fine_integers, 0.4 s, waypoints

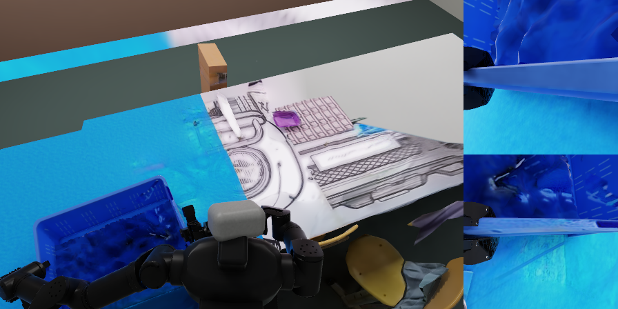R 275 240 110, 39 39 -84, 46 -87 -19, 5. L 86 850 117, 51 13 -85, -48 86 -16, 5. Camera -194 6 1452, 57 1 -82, 3 -100 1
27491,23956,10952,-26778,-5933,-6902,460,8599,85021,11717,-7094,24906,-220,509

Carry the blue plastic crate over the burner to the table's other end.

27922,24529,12885,-26530,-5807,-7128,0,9654,85457,13213,-6849,24631,-150,0
